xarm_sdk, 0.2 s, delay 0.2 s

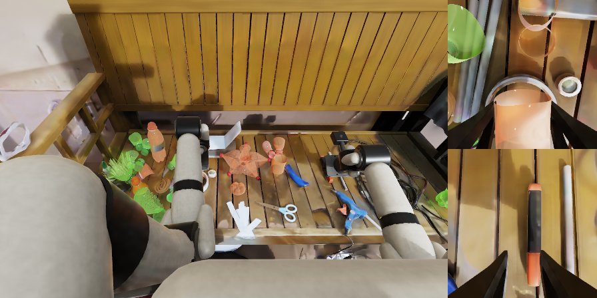R 558 -305 49, 54 2 -84, 2 -100 -1, 30. L 551 165 60, 27 2 -96, 8 -100 0, 50. Base. Camera 65 61 657, 70 0 -72, 0 -100 0
right.set_servo_cartesian([557.7, -304.5, 49.4, -179.4, -33.0, 1.0])
right.set_gripper_position(284)
left.set_servo_cartesian([551.0, 164.9, 59.9, -179.9, -15.8, 4.4])
left.set_gripper_position(468)
base.move(0.0, 0.0, 0.0)

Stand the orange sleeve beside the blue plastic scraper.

right.set_servo_cartesian([550.3, -260.8, 95.1, -177.3, -52.7, 0.1])
right.set_gripper_position(569)
left.set_servo_cartesian([558.1, 116.5, 110.5, -198.9, -20.5, 9.9])
left.set_gripper_position(403)
base.move(-0.1, 0.0, 0.0)
